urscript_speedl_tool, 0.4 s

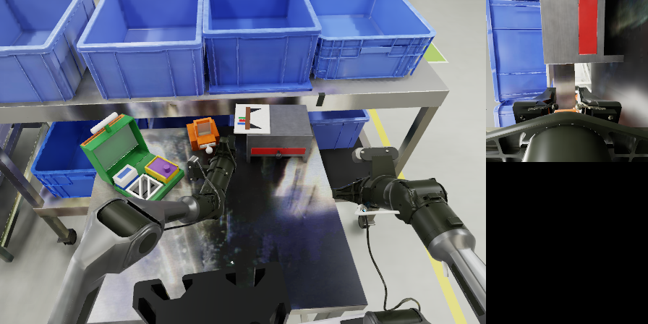R 260 579 423, -4 77 64, -100 0 -6, 0. L -33 654 626, 22 8 97, -3 100 -7, 32. Camera 739, 0 76 66, 100 0 0

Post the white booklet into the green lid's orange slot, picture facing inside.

speedl(in_tool([0.000, 0.000, 0.000, -0.01, 0.00, 0.01]), a=5) # right
rq_move(255) # right
speedl(in_tool([0.001, -0.003, 0.004, -0.01, 0.00, 0.00]), a=5) # left
rq_move(157) # left
